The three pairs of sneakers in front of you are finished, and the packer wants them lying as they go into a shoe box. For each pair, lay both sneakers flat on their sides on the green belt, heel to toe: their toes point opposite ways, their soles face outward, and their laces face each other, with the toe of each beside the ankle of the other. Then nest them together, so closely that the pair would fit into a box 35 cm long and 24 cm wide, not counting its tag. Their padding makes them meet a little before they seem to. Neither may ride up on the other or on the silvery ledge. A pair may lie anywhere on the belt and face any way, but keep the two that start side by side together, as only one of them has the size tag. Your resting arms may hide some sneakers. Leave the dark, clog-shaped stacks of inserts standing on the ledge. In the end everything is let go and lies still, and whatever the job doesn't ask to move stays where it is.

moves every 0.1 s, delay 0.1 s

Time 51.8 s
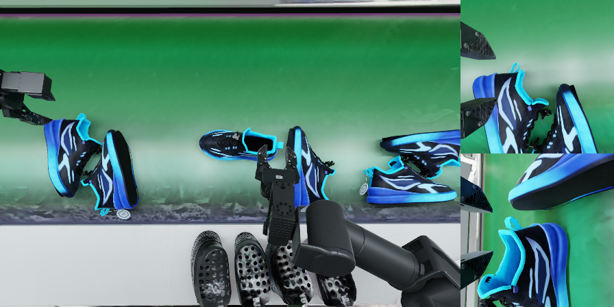C583 R530676276512571570401506510053e599632194 L378668300500600499495499400053e384570222

hold
hold
R502510505
R504519509
R505524509
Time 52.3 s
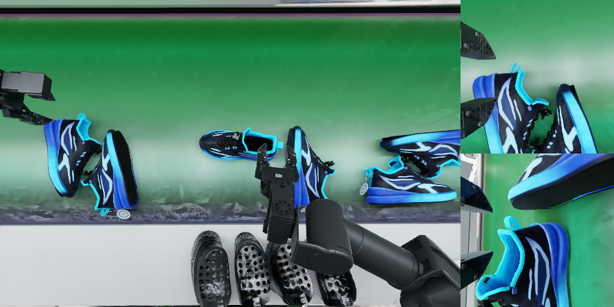C583 R530678277512570570401507510053e599633194 L378668300500600499495499400053e384570222

R503521507500501499500
R502517506
R501514505
R502511504
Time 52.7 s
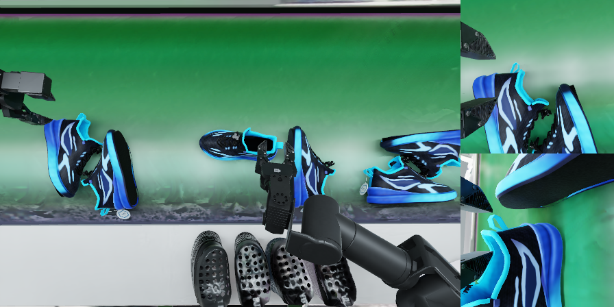C583 R531685280513570570401508510053e598634194 L378668300500600499495499400053e384570222

R501507502
R500506502
R501506502
R501507502
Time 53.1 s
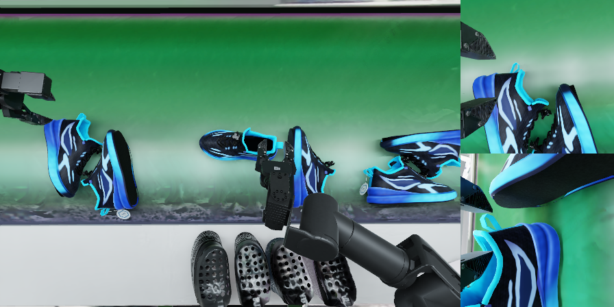C583 R532688282513570570401508510053e597634194 L378668300500600499495499400053e384570222

R501507502
R500507502
R501506502
R500503501500500500460
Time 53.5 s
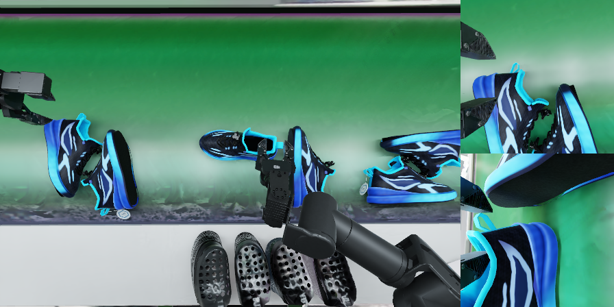C583 R532690283513570570401508510053e596635194 L378668300500600499495499400053e384570222

R500501500500500500460
R500501500500500500460
R500500500500500500473
R499501500500500501482
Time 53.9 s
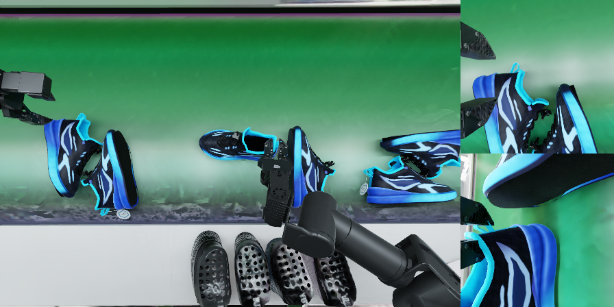C583 R532691283513570570401508511018e596635194 L378668300500600499495499400053e384570222

R499500500500500501483
R499500500500500501483
hold
hold
